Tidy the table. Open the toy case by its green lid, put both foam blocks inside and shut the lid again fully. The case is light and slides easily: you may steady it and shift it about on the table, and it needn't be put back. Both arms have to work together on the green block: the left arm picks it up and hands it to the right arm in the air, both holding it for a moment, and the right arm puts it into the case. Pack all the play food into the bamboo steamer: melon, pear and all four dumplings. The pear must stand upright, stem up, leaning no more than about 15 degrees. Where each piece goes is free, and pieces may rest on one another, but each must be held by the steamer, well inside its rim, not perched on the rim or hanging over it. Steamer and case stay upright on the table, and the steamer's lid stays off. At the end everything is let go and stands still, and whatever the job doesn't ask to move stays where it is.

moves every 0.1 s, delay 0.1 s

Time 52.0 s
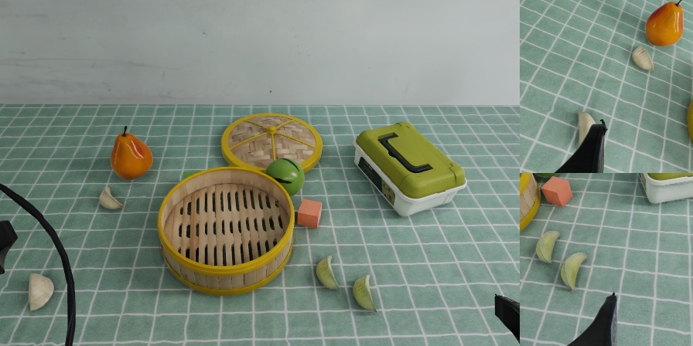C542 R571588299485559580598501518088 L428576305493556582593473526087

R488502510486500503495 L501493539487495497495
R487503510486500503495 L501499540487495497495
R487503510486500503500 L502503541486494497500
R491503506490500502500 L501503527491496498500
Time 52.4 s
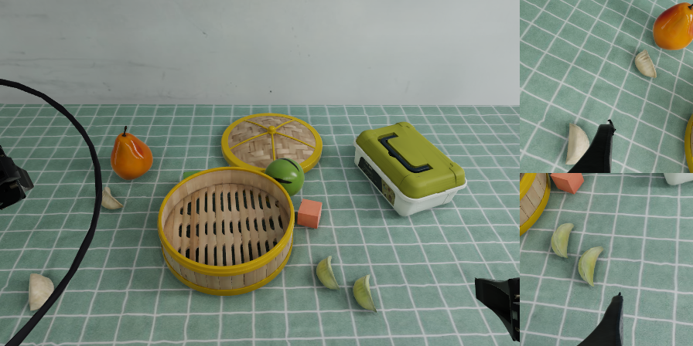C542 R566588304481571568598509518081 L428572321490570571590475537079

R489504506490501501500 L502507526491496499500
R486507507488501501500 L502510529491496499500
R484508509486501500500 L503512536489495499500
R490506506490501499500 L502510525492496500500
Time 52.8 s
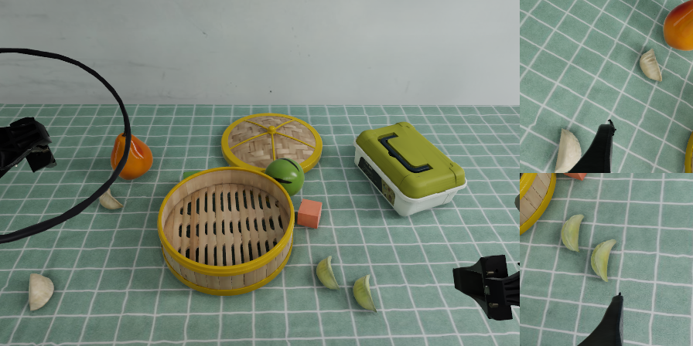C542 R563589306480577560598512516081 L428575330489577563588478543079

R489507506490501499492 L503513524492496500492
R487509508488502498492 L503516527491495500492
R484510510486502498500 L503520533490494500500
R489507506490502498500 L502515522493496500500
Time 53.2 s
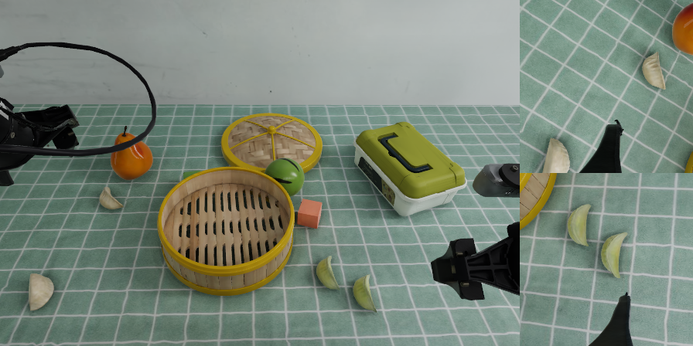C542 R557592310482586548598513513074 L429580342486584552585483550072

R488510506490502497495 L502518520493496500500
R485512507490502496495 L503522522492495501500
R482515509488503495500 L504527526491495501500
R488512505491503497500 L503521517493496501500
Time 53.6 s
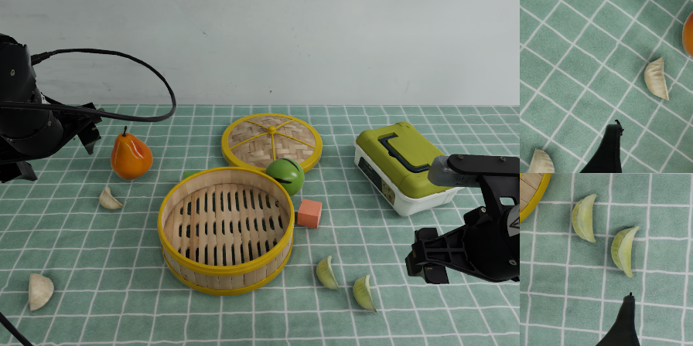C542 R553595313485591539599511510069 L430586350483588545582487555072

R488513504491503496500 L503521516494496501493
R486514504491503495500 L503521518494496501493
R485514505491503494500 L503521519493496501500
R488513504492503495500 L502520515494496501500
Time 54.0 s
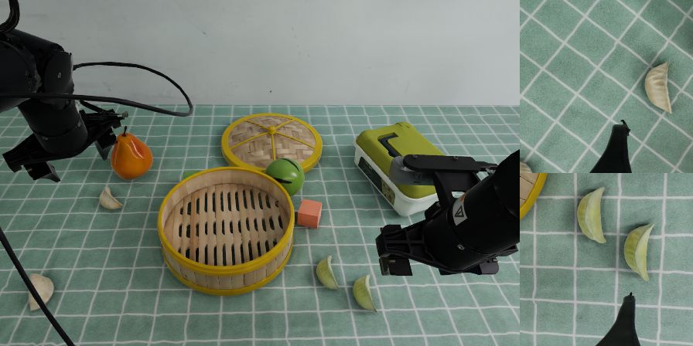C542 R546600316491596528600507506069 L431596358480591536579493560065

R493509502494502496500 L501512509496497501500
R495507501495502497493 L501509507497497500500
R496505500496502497493 L501507506497498500500
R496505500496501497500 L502507505497498501500
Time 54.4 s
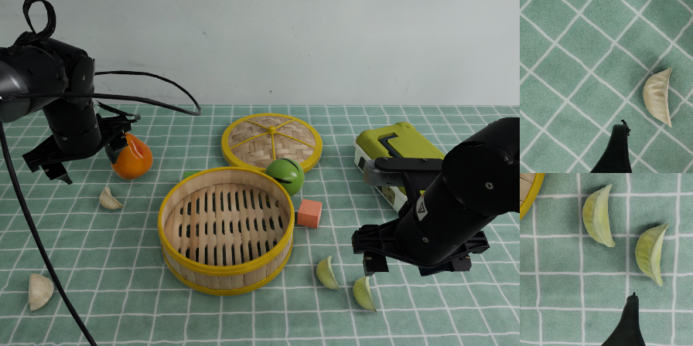C542 R543603317496598522600504503064 L432601363479593531578497563065

R497505500496501497500 L502507504497498501500
R498504499497501497500 L502506503497498500500
R498504499497501498500 L501505503
R498503499497501498500 L500504503498499500500
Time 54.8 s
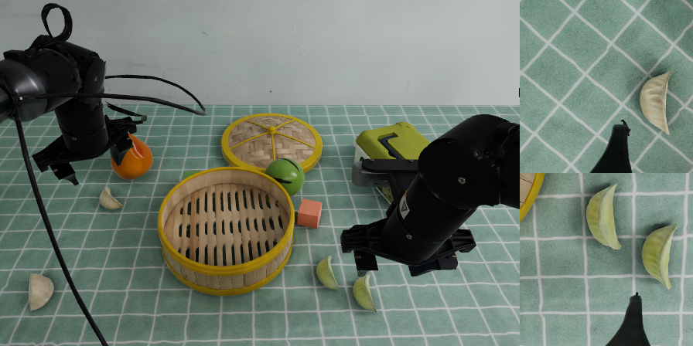C542 R541605318498598519600501502063 L432604365478594528576499564065

R499503499497501498500 L501504503
R500502498497501498500 L501502501
R501501498
R502500497 L500499498
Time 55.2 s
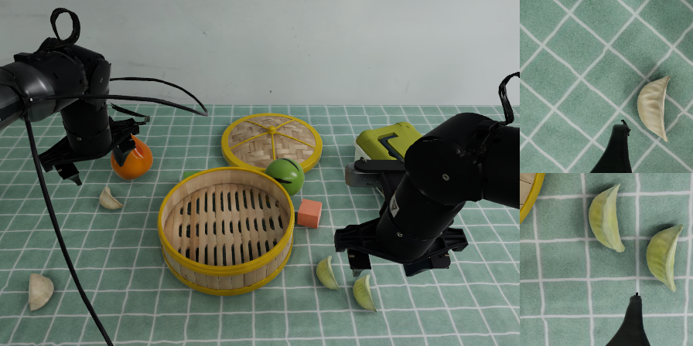C542 R540606319500599516600500501063 L433606366478594526576500565065

R502500497 L500498498
R502500497 L500498498
R502500497 L500498499
R502500498 L500498499
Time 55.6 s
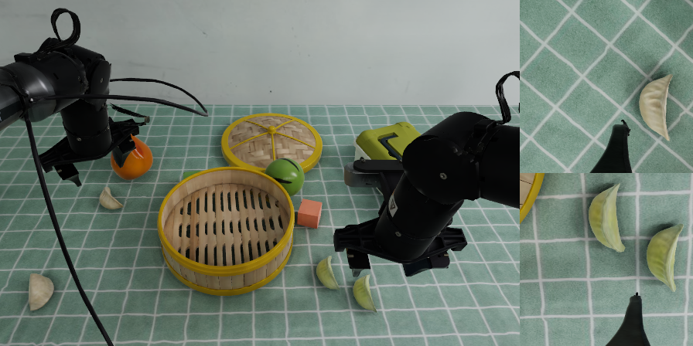C542 R540606319500599516600500501063 L432606366477594526576501565065

R502500498 L500498500
hold
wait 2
R501509502501502500500 L499508502499499500500
R501519504501504500500 L499518505498499500500
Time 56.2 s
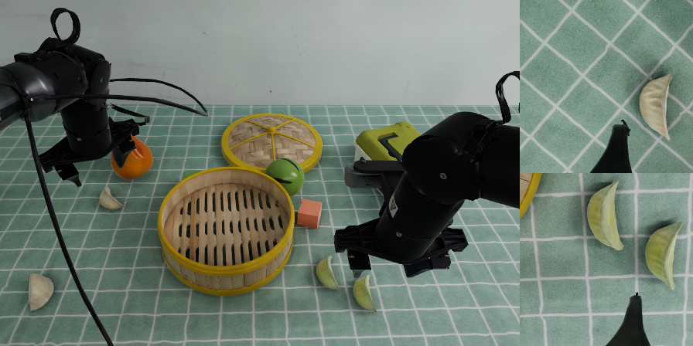C542 R540606318501599515600499501063 L433606366477594526576500565065

R502530506500506500500 L498529507497499500500
R501538508500506500500 L497538508496500501500
R501539508500505500500 L497539509
R502537507501503501500 L496537509
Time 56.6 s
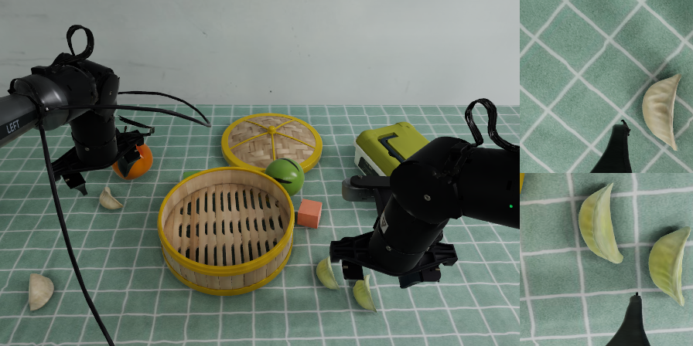C542 R540615319502599515600499496063 L433614367477595522576503565065

R502531506 L494532507
R502527506 L493530504
R502518504501501500495 L493522502500500501495
R502510503500501500495 L494514501499500501495
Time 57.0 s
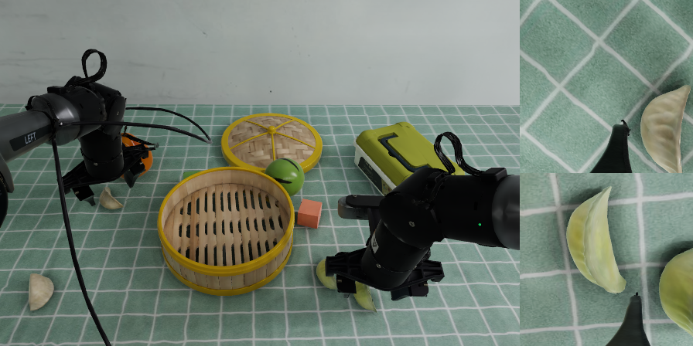C542 R540624321502599516600499494062 L433622369478595523576502565064

R502505502500501500490 L495509500499500501490
R502504501500501500490 L495507499499500501490
R502503501500501500490 L496507499499500501490
R502503501500501500490 L496507499499500501490
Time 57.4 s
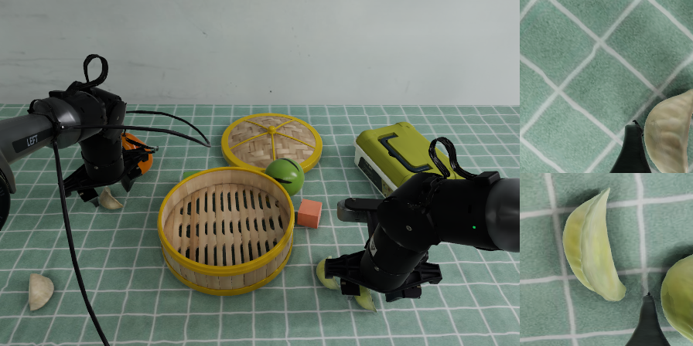C542 R540625321502599516600499494048 L432624370478595522576502566051

R502503501500500500490 L497506499500500501490
R502502501500500500490 L498504499500500501490
R501502500500500500490 L499503500500500501490
R501501500500500500490 L499501500500500500490
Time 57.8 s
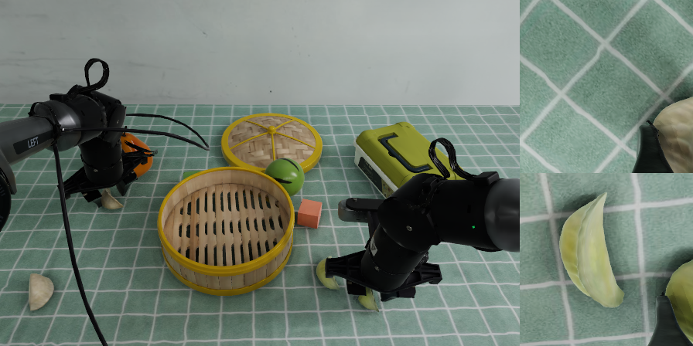C542 R541626321502599516600499493033 L431625369477595522576503566036

R500501500500500500490 L500500500500500500490
R500500500500500500490 L500500500500500500490
R500500500500500500490 L502500500500500500490
R500500500500500500495 L502500500500500500490
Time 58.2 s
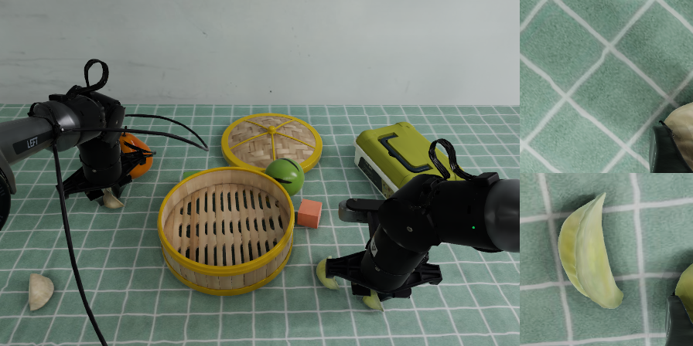C542 R541626321502599516600499493024 L431625369477595522575503566024

R500500500500500500495 L501500500500500500495
R500500500500500500495 L501500500500500500495
R500492500500500500505 L501492499500500500495
R500484500 L501484498501500500505
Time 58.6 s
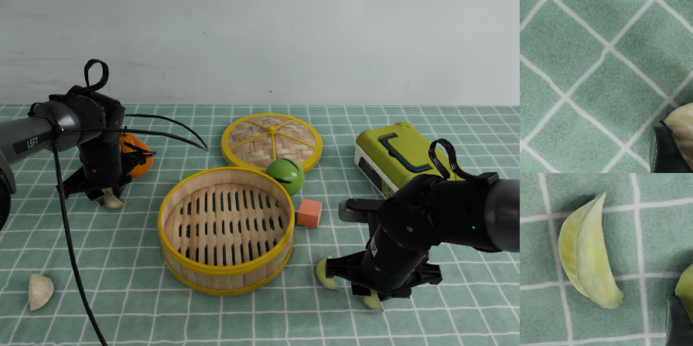C542 R541626321502599516600499493023 L431625369477595522575503566024

R500469499 L502469496
R499455501 L503456496502500500500
R498449502 L504449495503501500500
R497449501 L506447496504501499500
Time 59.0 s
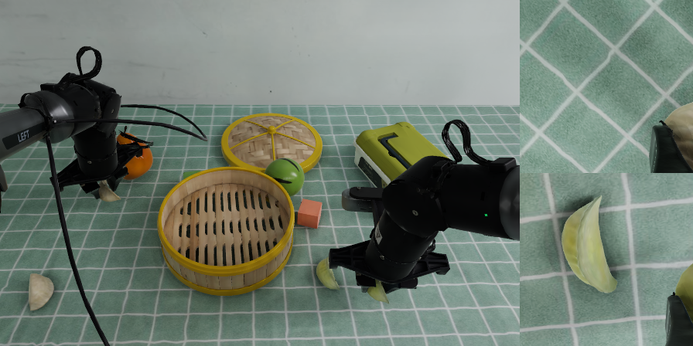C542 R541619321503599515600498493023 L430618369476594523574503567024

R497464499 L506463497
R498478498 L505478498
R497488498 L505489499
R497491500 L504492499
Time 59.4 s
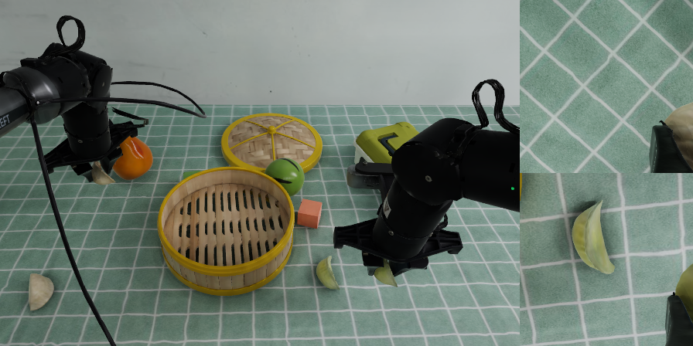C542 R542610321504599515600497492023 L431609368476594525574501567024

R496491500 L504492499
R496491500 L504492500
R497492500 L503492500
R498495500 L502494500
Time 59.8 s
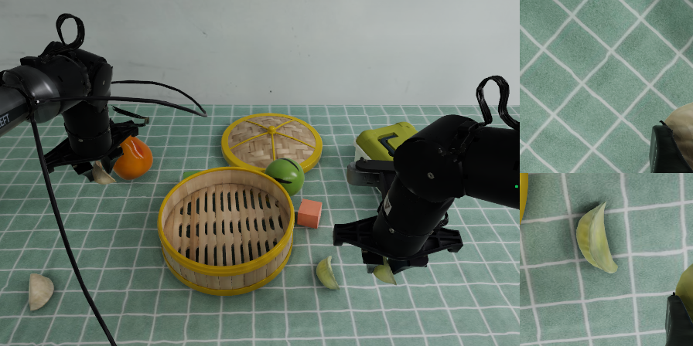C542 R541609322502599516600499493023 L431608368477594525575501566024

R499498500 L501497500
hold
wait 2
L510499495500502500500
L520497490500505500500
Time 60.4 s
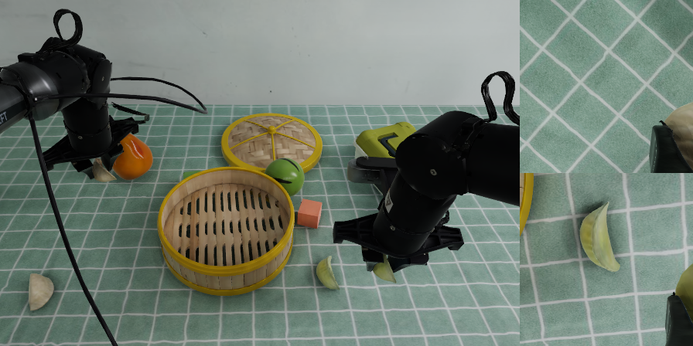C542 R541608322502599516600499493023 L432607368477594525575501566024

L531497484500507500500
L536498480500508500500
L535499481500508500500
L534499482501508500500
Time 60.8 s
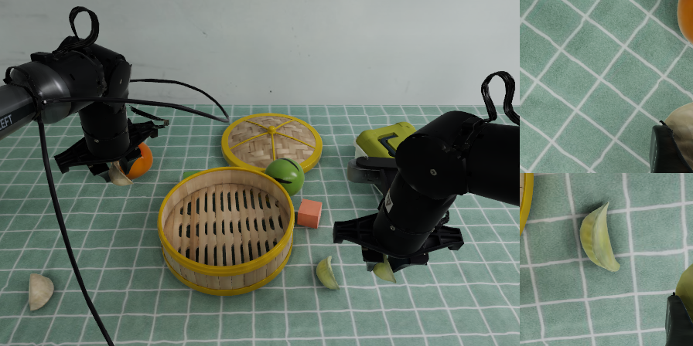C542 R541608322502599516600499493023 L441604363479594527580500560024

L534498482501508500500
L535499481501507500500
L535498481501508501500
L535498481502508501500
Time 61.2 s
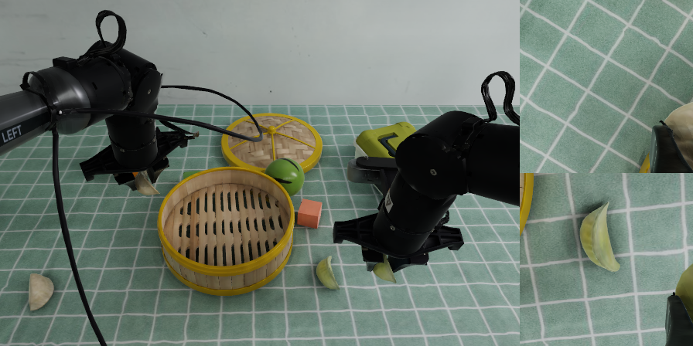C542 R541608322502599516600499493023 L455602356484594529586499551024

L534498482502508501500
L535498482502508500500
L535498482501508500500
L535498482501507501500
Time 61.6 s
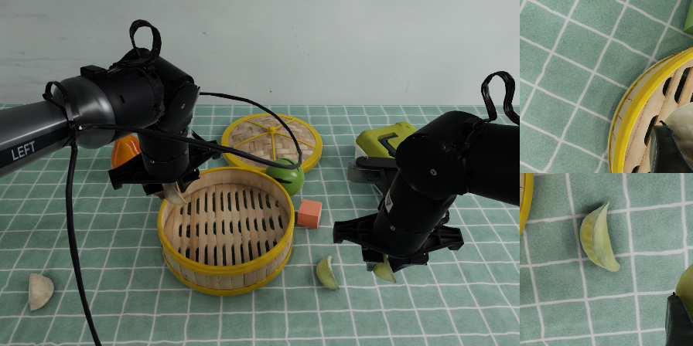C542 R541608322502599516600499493023 L468600349487594532591498541024

L535499481501507501500
L534499480501507501500
L533498480501507501500
L533502480500508502500
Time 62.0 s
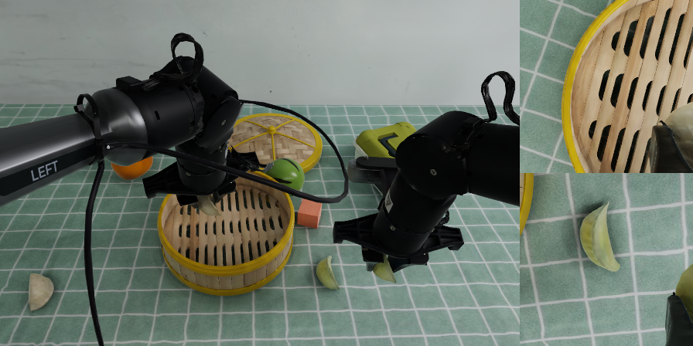C542 R541608322502599516600499493023 L482599343491593535595497532024

L533506481499508503500
L528506485499506502500
L516521493497503503500
L504535500495500505500
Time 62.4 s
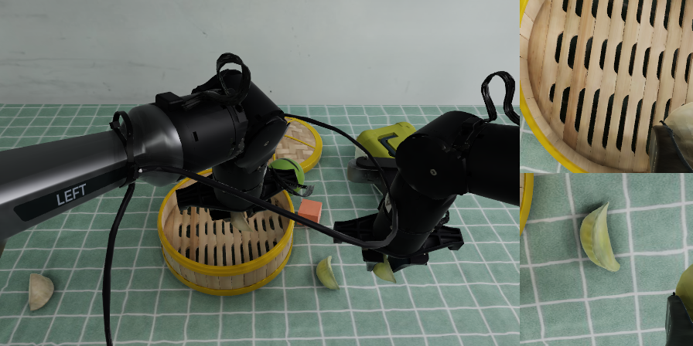C542 R541608322502599516600499493023 L493599337494594535597498522024

L498543503496499505500
L498543503497499503500
L497540503
L496536503
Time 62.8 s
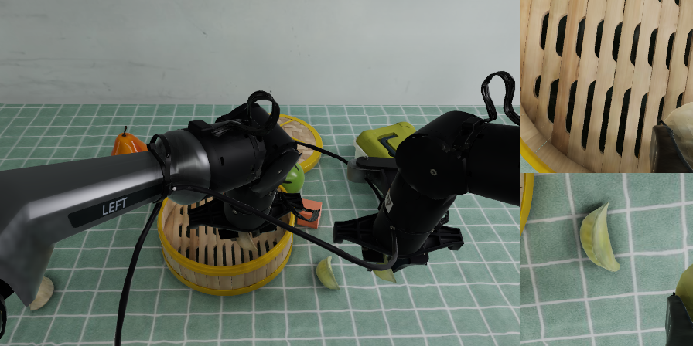C542 R541608322502599516600499493023 L494610336491595531598502522024

L496526503500499501514
L496517503500499501513
L496511502500499502508
L495509502
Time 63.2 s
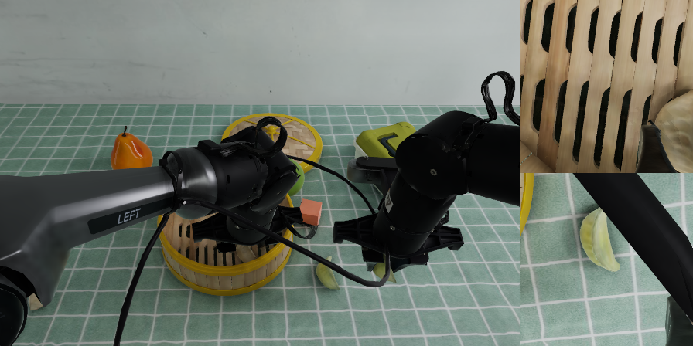C542 R541608322502599516600499493023 L495615336492595531598501521036

L494509502
L494509502
L496508501
L497505501
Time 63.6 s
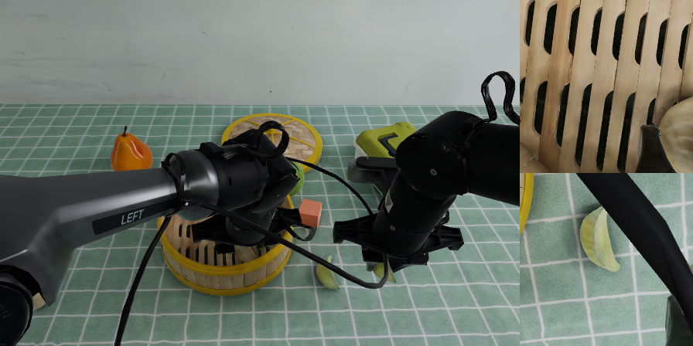C542 R541608322502599516600499493023 L494616336490595531598503522036

L498490501
L499476500
L500462499502500499500
L501452499503500497500
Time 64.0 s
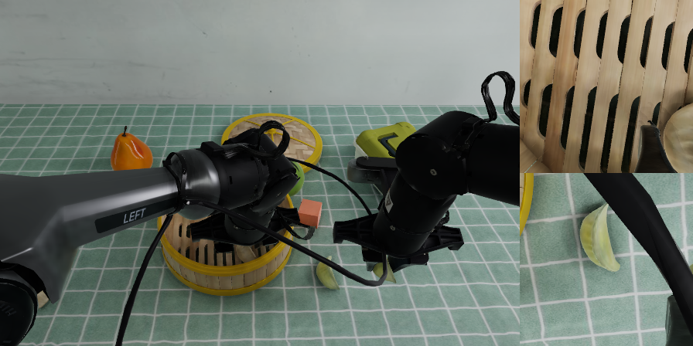C542 R541608322502599516600499493023 L493616337489595530597504523036

L502453498504500496500
L488464494502500496500
L474475490500500497500
L469483489
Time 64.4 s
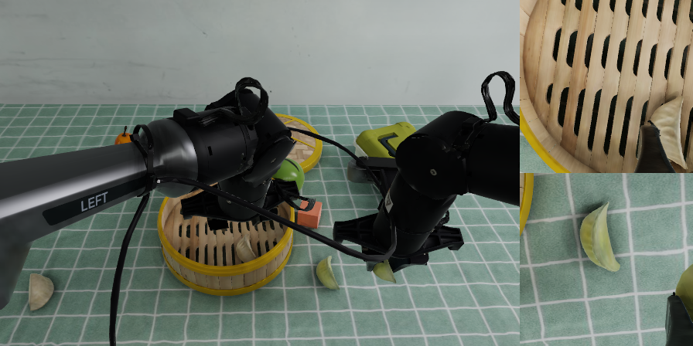C542 R541608322502599516600499493023 L492603337491594534597500523036

R494498505501500501500 L464492489498500498508
R488497510502500502500 L463498489497501498508
R483497514503500502500 L462501490497501498500
R487501510 L474500493498501498500
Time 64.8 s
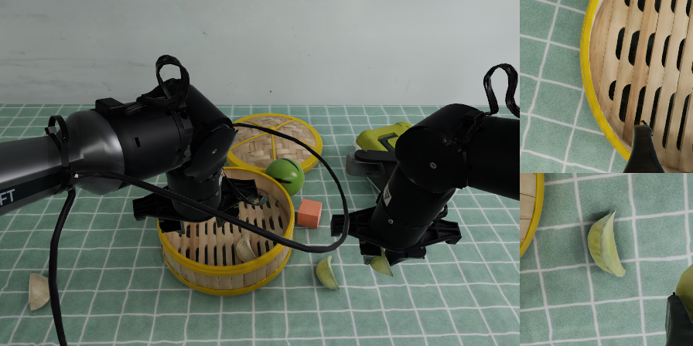C542 R539606324500598518600501493023 L478601333491595531597501525044

R481502513502500502500 L475500493498501498500
R475501520503500503500 L470501492497501498500
R468499525504500504500 L464502490497501498500
R475501519503500503500 L474500493498500498500
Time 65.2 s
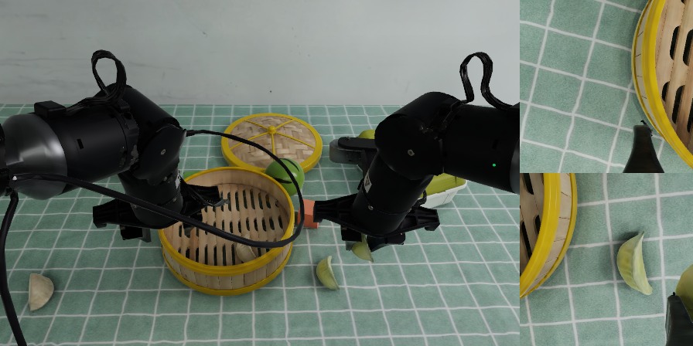C542 R533604329498598521600504494023 L466602331491596528597501525044

R474500520503500504500 L475500493498501498508
R471500523504500505500 L471501492498501498508
R466498527505500505500 L464502490497501498500
R473500520504500504500 L474500493498501498500
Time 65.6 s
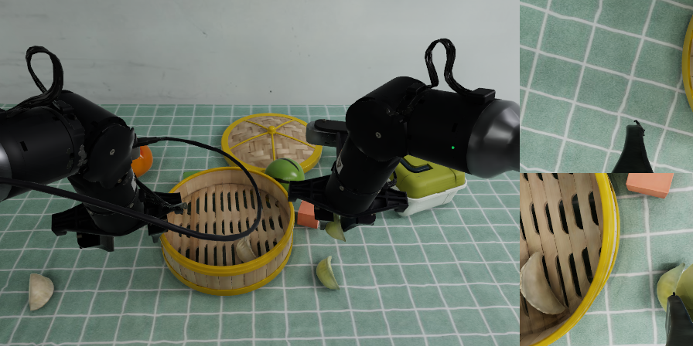C542 R525603336493596526600508495023 L455604328491597524596502526051

R473500520504500504500 L475500494498501498505
R470500523504501504500 L471501493498501498505
R465498527505501505500 L464503491497501498500
R474501519504500504500 L475501494
